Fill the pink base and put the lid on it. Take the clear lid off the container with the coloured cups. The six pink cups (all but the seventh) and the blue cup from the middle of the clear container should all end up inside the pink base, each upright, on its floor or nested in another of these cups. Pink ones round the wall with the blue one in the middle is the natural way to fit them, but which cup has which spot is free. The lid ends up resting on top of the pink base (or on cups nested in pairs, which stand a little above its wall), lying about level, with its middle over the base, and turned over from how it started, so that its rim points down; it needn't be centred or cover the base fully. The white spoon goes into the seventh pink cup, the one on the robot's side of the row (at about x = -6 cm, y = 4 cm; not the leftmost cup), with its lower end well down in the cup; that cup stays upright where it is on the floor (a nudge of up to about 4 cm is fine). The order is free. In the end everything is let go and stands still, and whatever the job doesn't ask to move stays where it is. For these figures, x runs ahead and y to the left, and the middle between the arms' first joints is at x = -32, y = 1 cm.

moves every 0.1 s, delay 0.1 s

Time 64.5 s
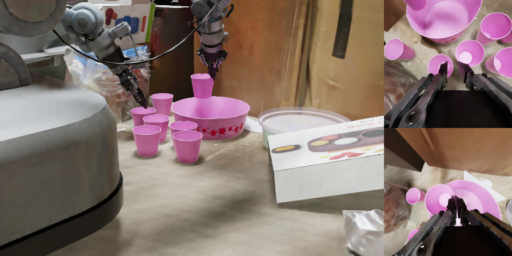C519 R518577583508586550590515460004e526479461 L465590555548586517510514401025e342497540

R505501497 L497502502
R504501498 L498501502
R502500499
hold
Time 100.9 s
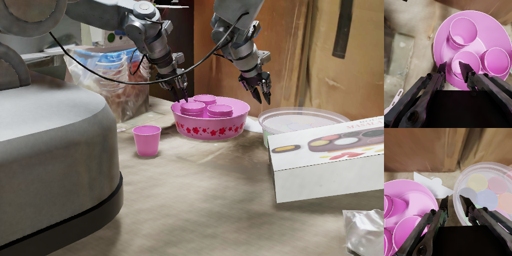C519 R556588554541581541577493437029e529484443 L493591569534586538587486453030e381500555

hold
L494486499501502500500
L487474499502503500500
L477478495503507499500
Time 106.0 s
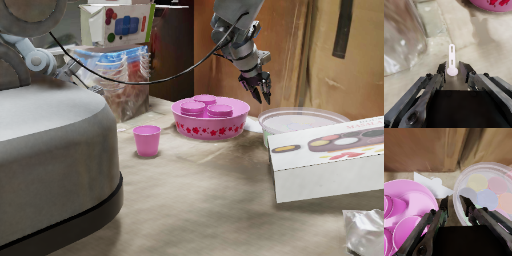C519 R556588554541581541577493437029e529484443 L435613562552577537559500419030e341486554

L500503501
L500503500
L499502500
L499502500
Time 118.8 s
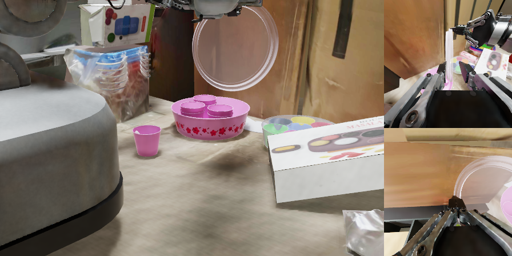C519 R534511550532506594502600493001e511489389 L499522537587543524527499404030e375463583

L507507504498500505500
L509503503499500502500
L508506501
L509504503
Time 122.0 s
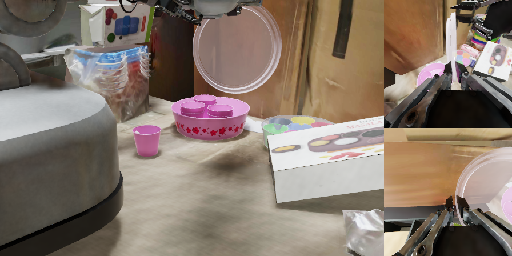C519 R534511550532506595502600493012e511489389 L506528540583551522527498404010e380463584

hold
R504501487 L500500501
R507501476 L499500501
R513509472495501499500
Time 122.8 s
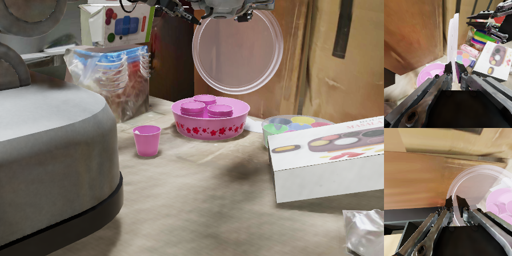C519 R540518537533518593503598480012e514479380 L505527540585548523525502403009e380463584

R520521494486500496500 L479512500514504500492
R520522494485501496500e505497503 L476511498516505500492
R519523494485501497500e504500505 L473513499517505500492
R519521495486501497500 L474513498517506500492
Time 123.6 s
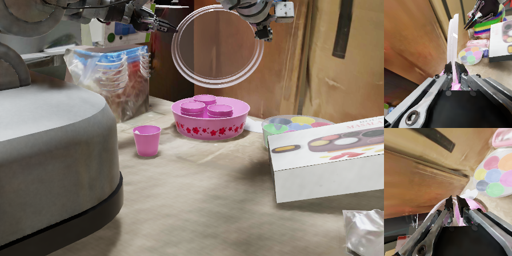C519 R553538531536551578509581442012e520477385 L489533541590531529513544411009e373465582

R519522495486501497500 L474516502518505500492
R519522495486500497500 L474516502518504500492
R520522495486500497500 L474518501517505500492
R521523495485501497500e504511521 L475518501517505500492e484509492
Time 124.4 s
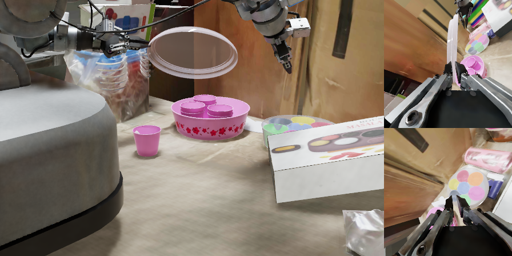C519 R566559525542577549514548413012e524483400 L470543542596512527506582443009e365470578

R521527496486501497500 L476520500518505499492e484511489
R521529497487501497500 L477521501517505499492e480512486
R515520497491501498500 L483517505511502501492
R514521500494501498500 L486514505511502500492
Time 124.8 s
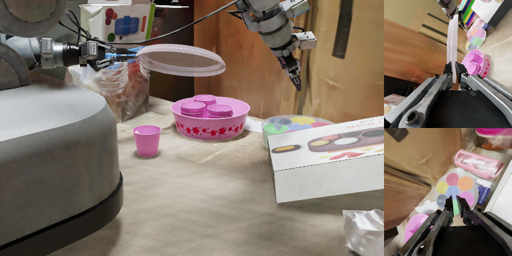C519 R573570523545583533515530406012e526486411 L461550542598505521504593464009e360475574

R515527502494501498500 L485513502513504498492
R512527502494501499500 L484516501511503500492e486509488
R512524503497501499500e492512518 L485516500511503500492e482509487
R511522506e491512516 L485514504511502499492
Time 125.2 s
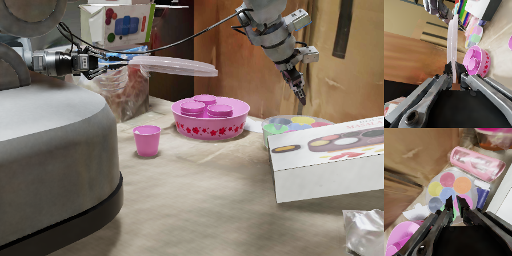C519 R577580524547585526515522404012e525489419 L456554542599500516504598479009e358477571

R507524503 L487513504510502500492
R507519502499500500500 L491510501508502500492
R505510501 L495506500504501499492e488505490
R504506503 L495506499503501500492e485505489
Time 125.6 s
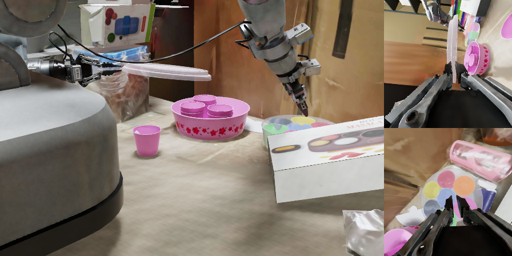C519 R580589525546585525515521403012e522493424 L452559542599497512505599491009e355480568

R505507504 L494506503504500500492
R504508504 L494505503505500500492
R504506502 L496504501504501499492
R504505503 L497504500503501499492e491504491
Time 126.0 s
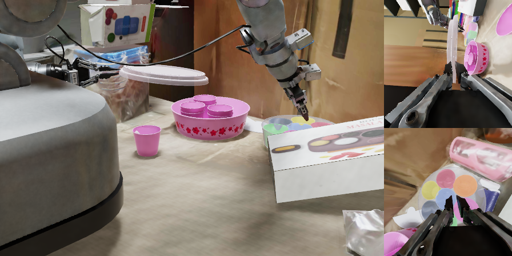C519 R580592526547585525515521403012e522493426 L449561543599496512505600496009e352481566

R504505503 L497505500503501500492e488504490
R504505504 L494505503503499500492
R504504503 L496503503
R503501502 L499501501
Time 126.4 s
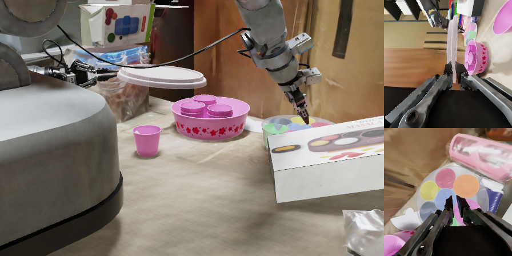C519 R581595527547585525515521403012e521494428 L448563543599495511505600500009e350483563

R502499501
R502498502
R502498502
R502498502
R502498502
R501499501
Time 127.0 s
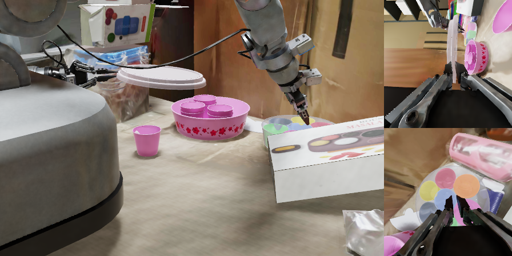C519 R581595527547585525515521403012e521494428 L448562543599495511505600500009e350483563

hold
hold
R499506500
R498511499
R496513498
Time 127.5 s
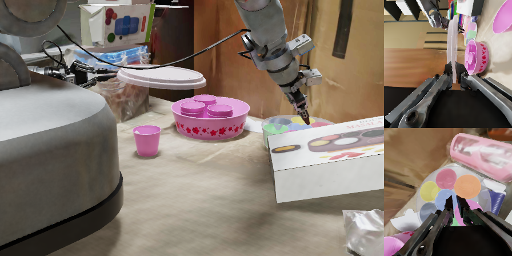C519 R581596527547584526515521403012e521494429 L448562543599495511505600500009e350483563

R497509497
R498508498
R500508499
R499509498
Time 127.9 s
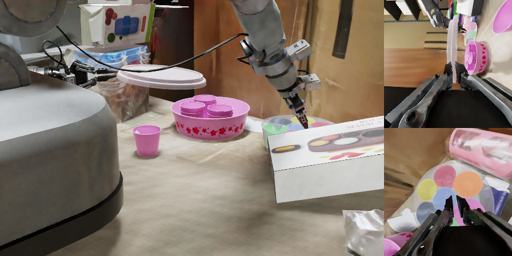C519 R581599527547584526515521403012e520495430 L448562543599495511505600500009e350483563

R499509498
R499509498
R499508498
R500504498
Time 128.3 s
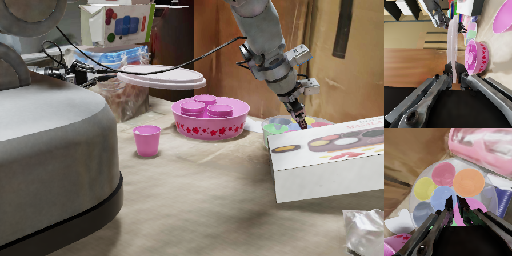C519 R581601527547584526515521403012e519496431 L448562543599495511505600500009e350483563

R499502498
R499502499
R499502499
R499501499
R499501499
R499501499
R499501499
R499501499
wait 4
R499501499499501500487
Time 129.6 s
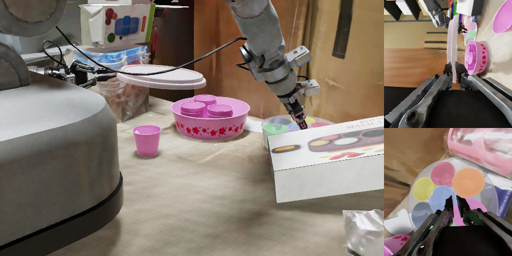C519 R581602527547584526515521403012e519496432 L448562543599495511505600500009e350483563

R499500499499501500487
R500499502500500500493
R500499502501500500495
R500498502501500500495
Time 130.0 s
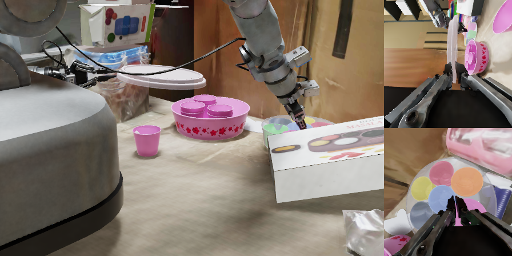C519 R581602527547585525514521403005e519496431 L448562543599495511505600500009e350483563

R501498500500500500495
R501483500
R502467500
R501450505
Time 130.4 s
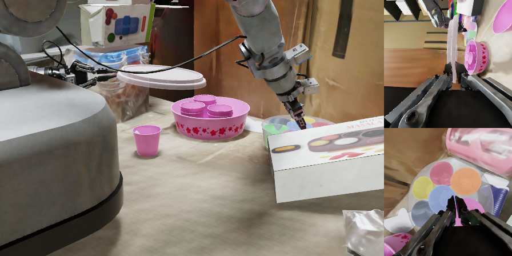C519 R581597525547585523514519403005e520494429 L448562543599495511505600500009e350483563

R499442508
R489447521502493500495
R479455531502488500495e504496496
R474474533501486500495e498502504
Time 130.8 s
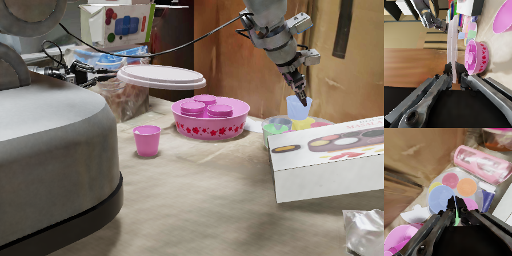C519 R576578531544585527522520404005e524491425 L448562543599495511505600500009e350483563

R475489532502487499495
R475498529501488500495
R485498518500493500495
R488496519501493499495
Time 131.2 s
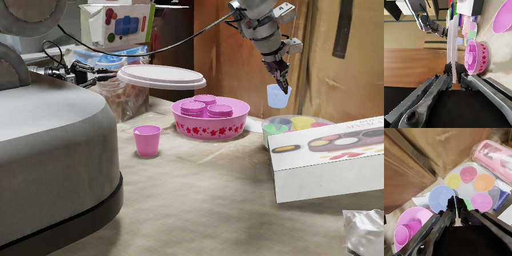C519 R566576542539585535536521409005e523492427 L448562543599495511505600500009e350483563

R483498523500490499495
R475498529500487500495
R487497519501492499495
R489498517501493499495e497503509
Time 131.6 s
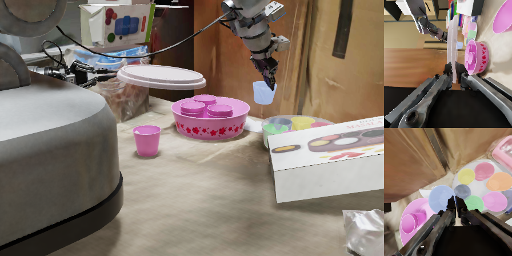C519 R559576549534585540548521415005e523492431 L448562543599495511505600500009e350483563

R483499522500490499495
R475499529500488500495
R487498518500493500495
R489498518501493499495
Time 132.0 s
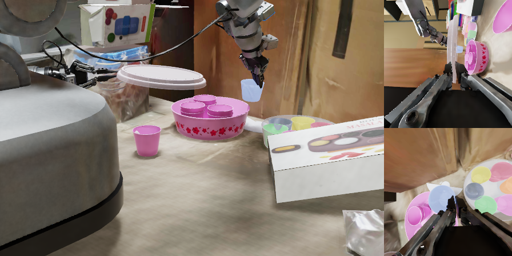C519 R551576559528585544560521422005e522492436 L448562543599495511505600500009e350483563

R485499521501491499495
R480498524500490500495
R486498519500492500495
R492498515500494499495
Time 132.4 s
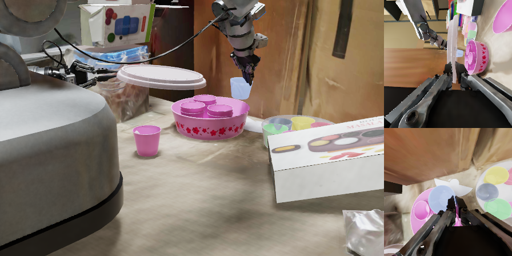C519 R544576567522585548569521431005e523491441 L448562543599495511505600500009e350483563

R493499511500495499495e507491510
R493498511501496499495e508489509
R497497509500497499495
R498499506500497500495
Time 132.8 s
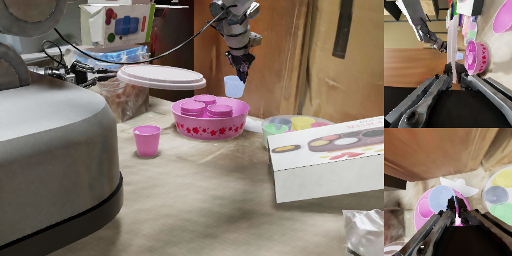C519 R541576570520585549573520435005e524489445 L448562543599495511505600500009e350483563

R496498507
R497499506500498499495
R496498508500497499495e506491508
R498498507e508489507
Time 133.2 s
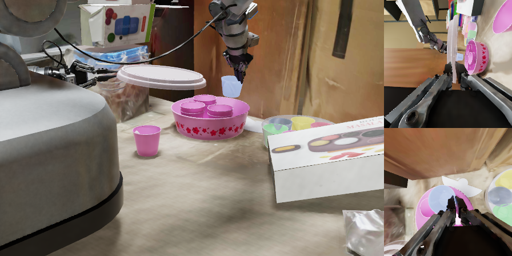C519 R538577572517585549575521437005e524488447 L448562543599495511505600500009e350483563

R502497504
R502498501
R502498501
R502498501
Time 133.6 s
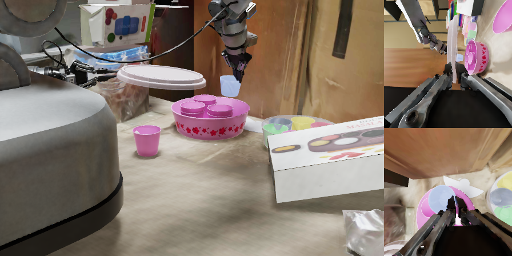C519 R538576573518585549576520438005e526486448 L448562543599495511505600500009e350483563

R502498501
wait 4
R500515500
R500530500
R499527496
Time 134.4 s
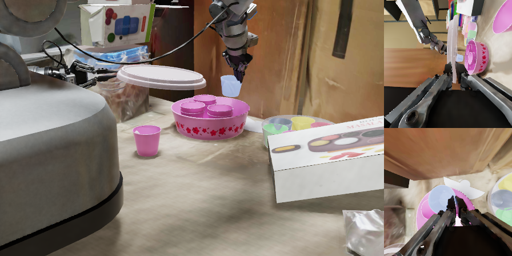C519 R538580575518584551576521438005e525487450 L448562543599495511505600500009e350483563

R500528495
R501529500
R499533497
R500527496
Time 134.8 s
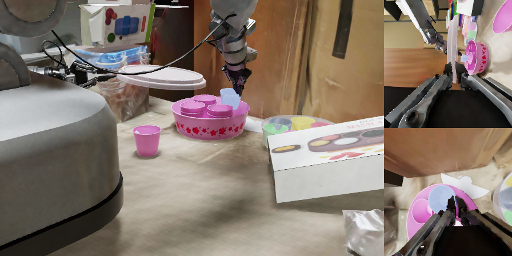C519 R538591574518585550576521438005e521489453 L448562543599495511505600500009e350483563

R501521497
R500517498
R499515497
R499512498
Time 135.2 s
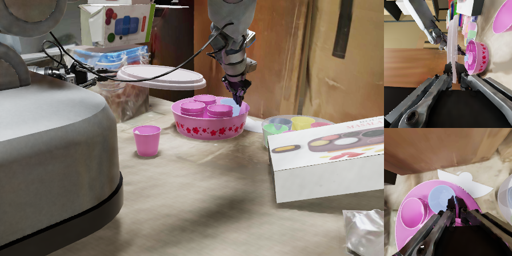C519 R539597574518585550576521438005e519491455 L448562543599495511505600500009e350483563

R499511498
R499510499
R499510499
R499510499
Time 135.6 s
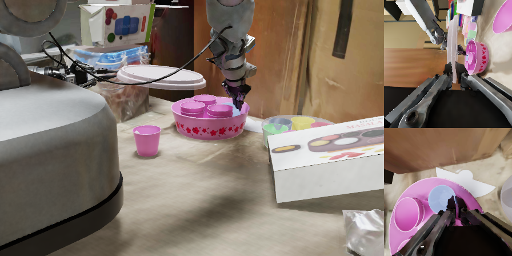C519 R539600574518585550576521438005e517492457 L448562543599495511505600500009e350483563

R499508498
R499505498
R499502499
hold
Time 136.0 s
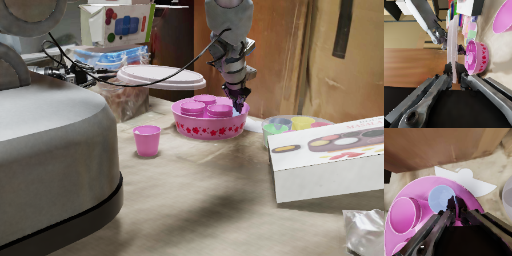C519 R539602574518585550575521438005e516492457 L448562543599495511505600500009e350483563

hold
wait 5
R500500499500500500515
R500500500500500500515
R500500500500500500513
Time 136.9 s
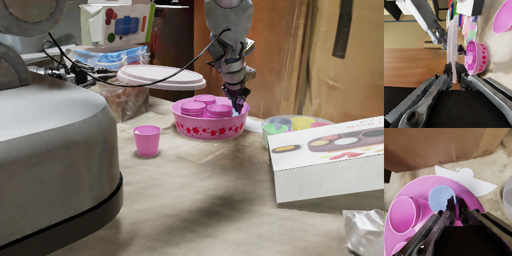C519 R538602573518585550576521438015e516492457 L448562543599495511505600500009e349483563

R501499500500500500505
Le490500493
Le488501492
R500484500 L499501503
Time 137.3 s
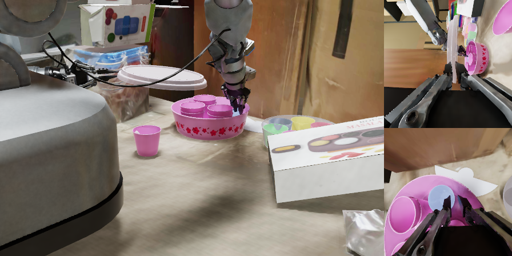C519 R538602573518585550576521438019e517492456 L448562543599495511505600500009e348483562

R500470500
R501460500502499500500
R500459498502498499500
R501464495501498499500 Le490500493
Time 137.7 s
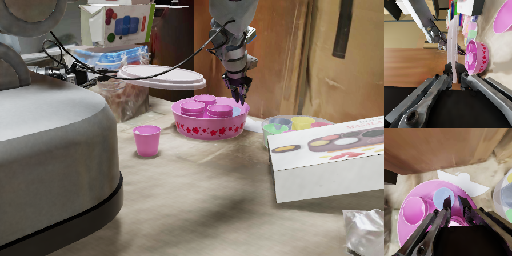C519 R540590571519585549576519438019e522489450 L448562543599495511505600500009e347483561

R501469489501496499500 Le489500492
R504473480502494497500 L499500503
R507478475501494496500
R505483473501493497500 L510499504501499501492
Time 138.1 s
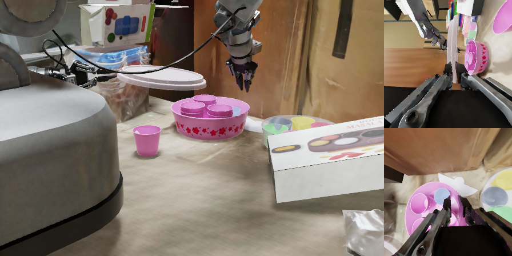C519 R542579563519584552581517443019e529484439 L448562543599495511505600500009e345484559

R504485471502493496500 L519500508500498502492
R508488469501494496500 L524496509500497502492e497501497
R504489469501493497500e512480469 L530496510500496502492e498503496
R505488469501492496500e512478468 L533495512499495502492
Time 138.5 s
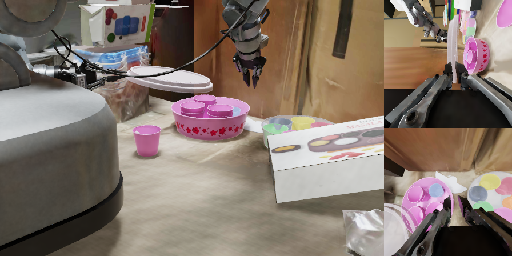C519 R545574551518582555586514452019e534478425 L456563547599499515500600501009e346484560

R508488469501493495500 L534495512499496502492
R507488470501493496500 L535495513499496502492
R507488469501493496500 L535497514499496502492
R508488470501494496500 L534497514500496501492
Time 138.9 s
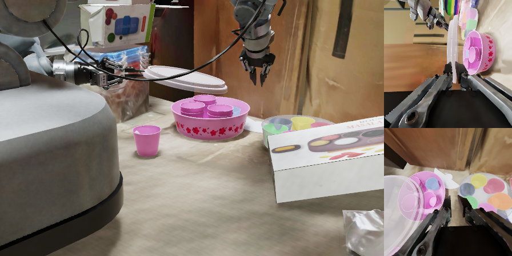C519 R549570538518580558592508461019e537470412 L469564552598504521496600499009e350486560

R507487470501494496500 L532503516
R507487469501493496500 L530509518
R508488470501493496500 L526512521500499501492
R508489469501493496500 L519520517e513516490
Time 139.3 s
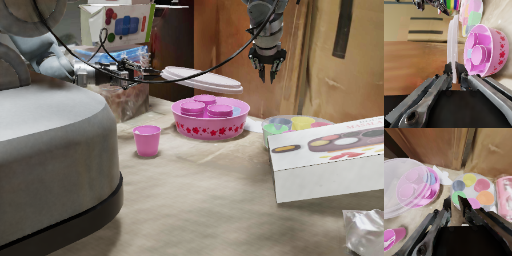C519 R553565526517578560595503470019e537462400 L481567559597505523495600499009e356490560

R508488468501493496500 L513526511e514521484
R505492479501497498500 L504522507
R501497494 L499521505
R497499502 L499524502
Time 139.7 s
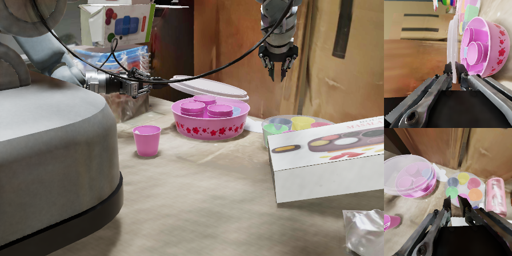C519 R555561517516576562597499475019e536456393 L485575562597505524495600499009e362496556

R498501501 L499519500
L498518502
L498519501
L498521500
